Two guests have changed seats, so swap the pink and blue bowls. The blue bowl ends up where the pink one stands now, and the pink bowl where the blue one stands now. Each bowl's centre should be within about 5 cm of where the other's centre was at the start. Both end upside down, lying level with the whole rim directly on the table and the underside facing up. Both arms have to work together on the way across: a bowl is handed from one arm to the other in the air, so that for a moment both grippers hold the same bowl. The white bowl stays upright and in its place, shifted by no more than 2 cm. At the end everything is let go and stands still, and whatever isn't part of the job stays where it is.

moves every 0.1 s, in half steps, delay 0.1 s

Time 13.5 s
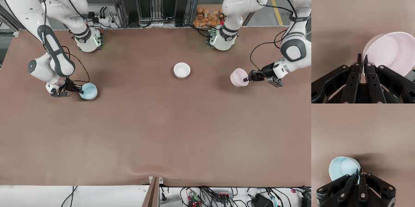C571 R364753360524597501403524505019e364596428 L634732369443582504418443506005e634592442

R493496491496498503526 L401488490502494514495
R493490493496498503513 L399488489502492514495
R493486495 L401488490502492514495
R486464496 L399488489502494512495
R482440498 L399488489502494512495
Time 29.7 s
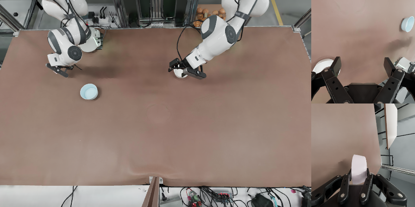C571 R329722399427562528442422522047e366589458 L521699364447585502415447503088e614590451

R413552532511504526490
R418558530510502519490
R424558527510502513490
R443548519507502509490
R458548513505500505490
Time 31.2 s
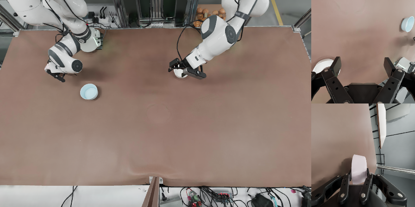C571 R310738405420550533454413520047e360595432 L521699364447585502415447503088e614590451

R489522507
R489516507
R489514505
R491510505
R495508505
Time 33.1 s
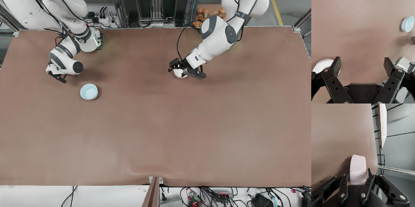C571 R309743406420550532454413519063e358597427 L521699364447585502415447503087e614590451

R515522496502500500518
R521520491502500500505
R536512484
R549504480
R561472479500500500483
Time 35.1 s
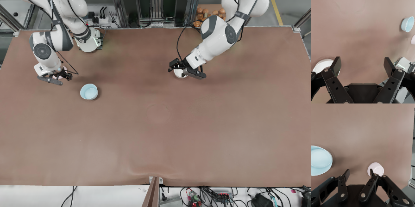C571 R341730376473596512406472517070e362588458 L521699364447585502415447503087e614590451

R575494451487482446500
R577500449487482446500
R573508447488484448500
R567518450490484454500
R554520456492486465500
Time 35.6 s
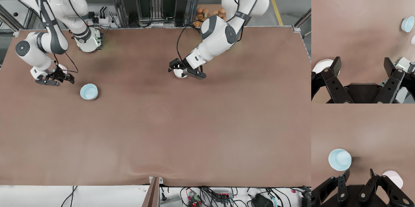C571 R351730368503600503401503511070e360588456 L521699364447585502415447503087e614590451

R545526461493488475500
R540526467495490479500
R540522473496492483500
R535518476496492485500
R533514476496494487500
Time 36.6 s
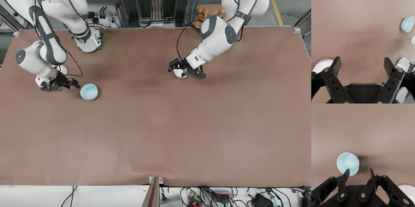C571 R357738363520598501402520506070e360591444 L521699364447585502415447503087e614590451

R524500487497496494500
R524496487497496494500
R524496487495496493500
R524496489495496493500
R517496490497496496500
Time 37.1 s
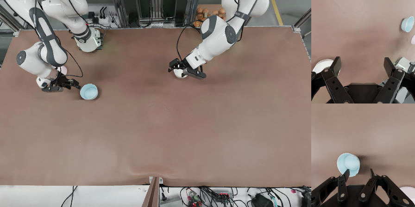C571 R359739362521598500402521505070e360591443 L521699364447585502415447503087e614590451

R511498493
R504498497
hold
hold
hold
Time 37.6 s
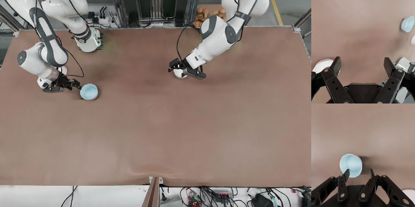C571 R360739361522597499403522504070e361591442 L521699364447585502415447503087e614590451

R500508500
R504514500
R508536499
R512552498
R513560496
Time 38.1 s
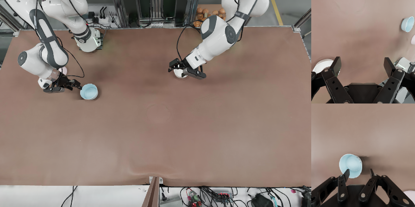C571 R361742361523597499403524504070e361592440 L521699364447585502415447503087e614590451

R513554496
R511546493
R511536493
R511526493
R509520495
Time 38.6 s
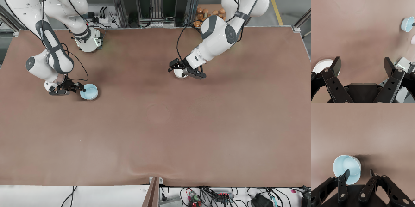C571 R362750361523597500403523504070e363595432 L521699364447585502415447503087e614590451

R509516495
R508514497
R508516497
R506514497
R506510497
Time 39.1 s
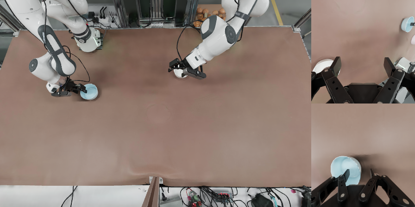C571 R363753360523597500403523504070e364596428 L521699364447585502415447503087e614590451

R504506497
R504502499
R504500499498500500460
R504500499498500500460
R504500499500500500460
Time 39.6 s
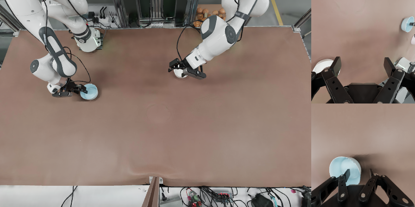C571 R364755360523597500403523504060e364597427 L521699364447585502415447503087e614590451

R502500500500500500460
R500500502500500500465
R496500501500502500474
R496500501500502500490
R496500501
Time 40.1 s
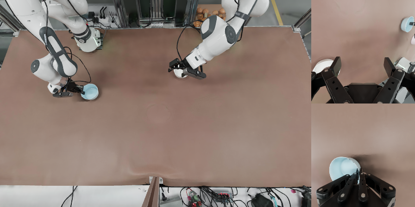C571 R364755360523597499403523503004e364597427 L521699364447585502415447503087e614590451

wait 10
R502490502
R504482502
R518448502500500498496
R532414504501500494496
R568392506500500486496
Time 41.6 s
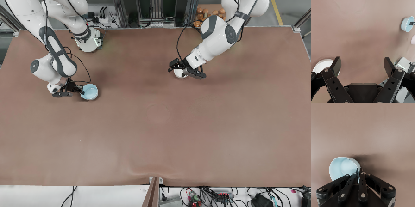C571 R364754359523597499403523504004e364597428 L521699364447585502415447503087e614590451

R598378510499500476496
R609396515497498473496
R612418520499500474496
R606440521499500476496
R604456521499500476496
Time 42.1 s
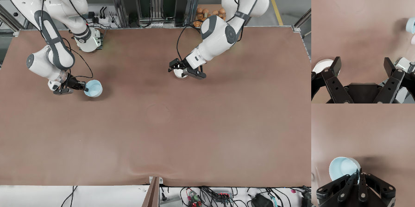C571 R380739358535594499406535503004e364592440 L521699364447585502415447503087e614590451

R604464519499500476496
R603466517499498476496
R603466515499496476496
R605466513497496475496
R604466509497496473496
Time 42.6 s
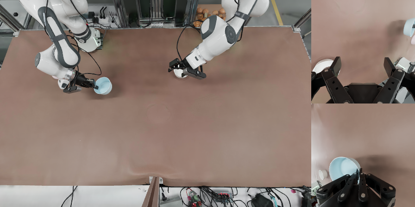C571 R398736361547588499412547505004e366591442 L521699364447585502415447503087e614590451

R606468505495496473496
R607470501495496473496
R605472499497496473496
R607478499497496475496
R609484495497496475496
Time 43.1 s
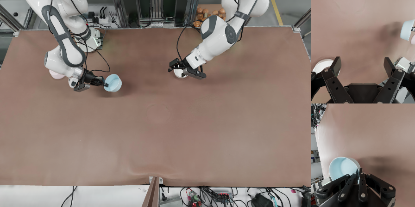C571 R418732363560580497420560505004e369592442 L521699364447585502415447503087e614590451

R607490495497496475496
R610494493499496474496
R610496493499496474496
R608496491499496476496
R610496491497496475496
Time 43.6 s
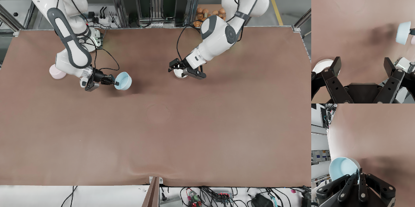C571 R436730364571571497429571504004e373593438 L521699364447585502415447503087e614590451

R612494492497496475496
R610494491497496473496
R610494491497498473496
R610494489497498473496
R608496491497498475496
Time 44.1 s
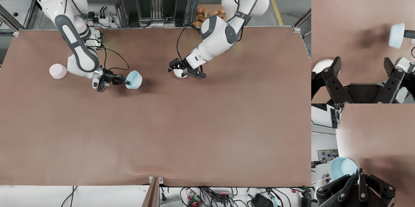C571 R453730365579561497439579504004e377596433 L521699364447585502415447503087e614590451

R610496491497496475496
R612496492495496475496
R610496489495498475496
R612496490495498475496
R612496492495498473496
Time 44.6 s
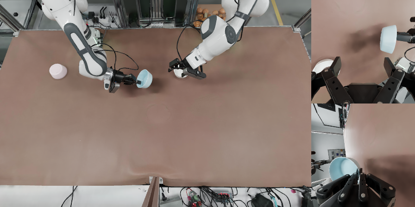C571 R471730365587550497450587504004e382600426 L521699364447585502415447503087e614590451

R610496491495498473496
R608498491497498477496
R598498488496498481496
R590496489496498483496
R578494489496500485496
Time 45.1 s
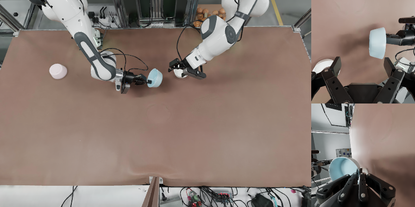C571 R490730366592538497462592503004e387607419 L521699364447585502415447503087e614590451

R562494489496500487496
R552494490495500491496
R546492490495500493496
R541492491495498493496
R539494493495498495496
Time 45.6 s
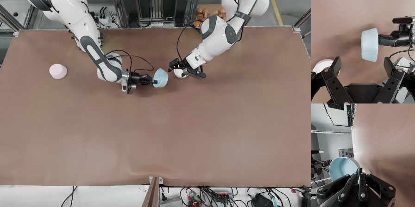C571 R497730366594535497465594504004e390610417 L521699364447585502415447503087e614590451

R537496493495500495496
R533496492
R531498494
R529498494
R525498491
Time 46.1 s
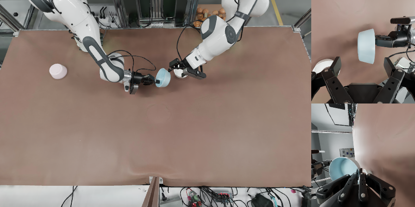C571 R501729366594533497467594503004e392611416 L521699364447585502415447503087e614590451

R521498491
R519498492
R517498492
R517498492
R513500494
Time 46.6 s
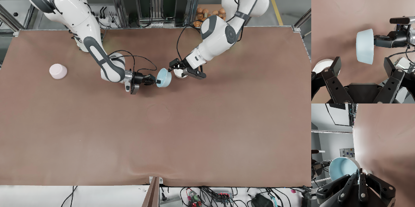C571 R502729366594533497467594503004e392611416 L521699364447585502415447503087e614590451

R509502495
R502502496
hold
R496500498
hold
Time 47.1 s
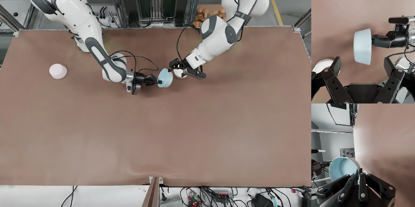C571 R504729365594533496467594501004e393612416 L521699364447585502415447503087e614590451

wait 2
R500496502
R500496502
R500496502
hold
L498506500
L494512499
L486526500
L478542499
L472554497
L472556497
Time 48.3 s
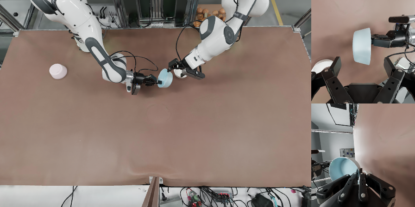C571 R503729365594533496467594501004e393612416 L519701365446584502416446503087e614590450

L472552495
L474540495
L475530493
L475522493
L473520493
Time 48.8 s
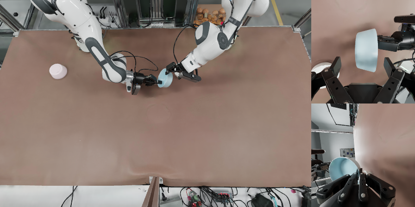C571 R504729365594533496467595501004e393612416 L517708365447585503415447503087e611592445

L473520493
L473520493
L475518493
L477518491
L479514491498502500460
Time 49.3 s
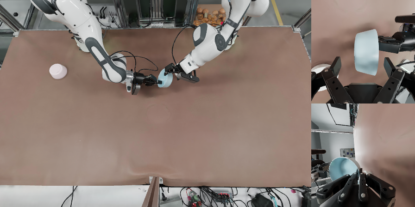C571 R504729365594533496467595501004e393612416 L515711365447585503415447503087e610592443

L481510492498502500460
L483508492498500500460
L483506492498500500460
L485508494498500500460
L489510495500500500460
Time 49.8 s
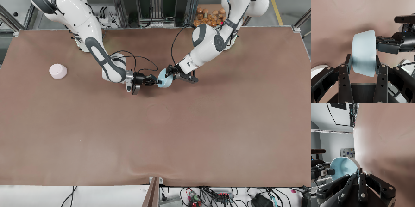C571 R503729365594533496467595501004e393612416 L514711365447585503415447504048e609593442

L489510495500500500460
L491508495500500500460
R504494500 L495506495
R508492503 L496504498
R510492503
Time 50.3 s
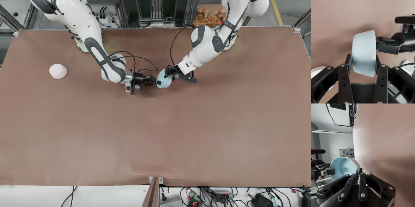C571 R502730364594533496467594502004e393612416 L513712365447585502415447504048e608593441

R510490503
R510490503
R510490503
R510490503
R510492503
R510492503
R510492503
R510492503
R510492503
R510492503
R510492503
R510492503
R510492503
R510492503
R510492503500498498532
R510492503500498498532
R510492503500498498531
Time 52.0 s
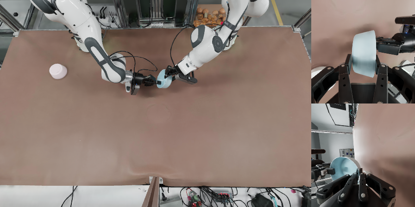C571 R503729365594533496467595501019e393612416 L513712364447585502415447503047e608593441

R500502496500500500517
R491512491 L496498501
R489514489 L496496501
R489514491 L496496501
R489514491 L498496504
